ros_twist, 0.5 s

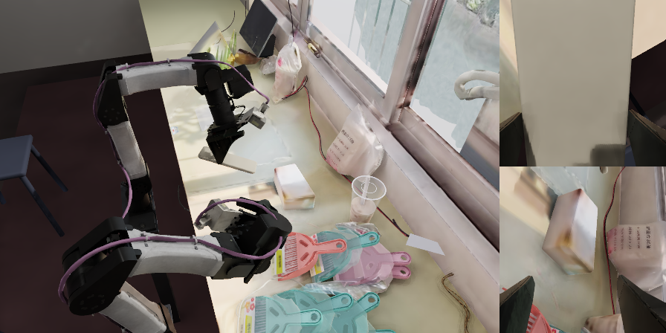R 297 -34 176, 16 96 -22, 53 11 84, 60. L 263 180 196, 18 -39 -90, -37 -88 31, 72. Camera 107 -616 903, 20 70 -68, 96 -29 -1

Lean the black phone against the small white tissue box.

right_twist: {linear: {x: 0.008, y: 0.026, z: -0.011}, angular: {x: 0.02, y: -0.11, z: 0.19}}
right_gripper: {position: 0.050}
left_twist: {linear: {x: -0.005, y: -0.047, z: -0.036}, angular: {x: -0.08, y: 0.03, z: -0.25}}
left_gripper: {position: 0.031}
